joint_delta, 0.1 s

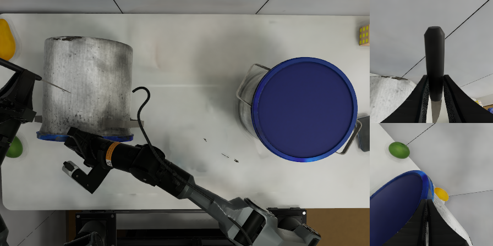R joints 58 134 -131 34 39 -100, 299 290 266, 15 86 -50, 57 34 75, 0. L joints 21 85 -83 -60 46 20, 445 324 424, 89 -33 -32, -4 -75 66, 17. Camera 407 33 1097, -8 -2 -100, -1 -100 2

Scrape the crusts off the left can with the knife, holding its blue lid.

R500507491487513511500 L491599473443401683483
